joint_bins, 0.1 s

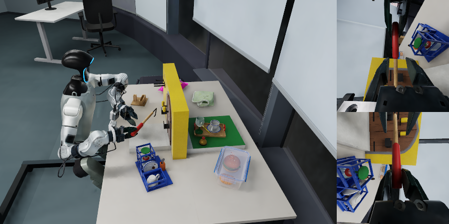R joints 2 -39 -41 -20 -20 -36 48, 282 -234 206, 89 42 -16, 16 3 99, 18. L joints -96 28 -86 -31 -21 53 21, 282 -151 203, 56 -82 -12, -21 1 -98, 35. Camera 367 -1108 909, 6 82 -57, 100 -8 0

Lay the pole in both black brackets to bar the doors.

128 128 128 128 128 128 128 0 128 127 129 130 127 128 127 110
